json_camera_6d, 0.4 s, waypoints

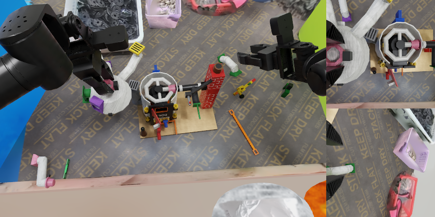R 282 -189 834, -38 -30 88, 87 -45 22, 51. L -158 -69 712, 24 41 88, 9 89 -44, 38. Camera 873, 0 -42 -91
{"right": {"position": [0.282, -0.189, 0.834], "rotation": [-0.324, -0.844, -0.427, 0.868, -0.445, 0.221], "gripper": 0.051}, "left": {"position": [-0.158, -0.069, 0.712], "rotation": [0.966, -0.184, -0.183, 0.087, 0.894, -0.439], "gripper": 0.038}}

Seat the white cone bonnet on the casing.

{"right": {"position": [0.308, -0.158, 0.942], "rotation": [-0.350, -0.811, -0.468, 0.835, -0.497, 0.238], "gripper": 0.050}, "left": {"position": [-0.049, -0.110, 0.696], "rotation": [0.962, -0.203, -0.182, 0.110, 0.900, -0.423], "gripper": 0.000}}
